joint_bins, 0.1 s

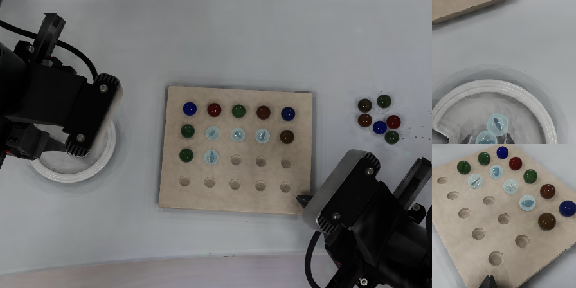R joints 26 89 27 32 -21 -13, 313 -79 16, 55 68 -49, 78 -63 0, 0. L joints -11 123 103 -71 24 99, 388 150 20, -15 -40 -91, -94 35 0, 22. Camera 162 6 691, 30 0 -95, -3 -100 -1

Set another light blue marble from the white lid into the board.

128 128 128 128 128 128 0 128 128 128 128 128 128 62
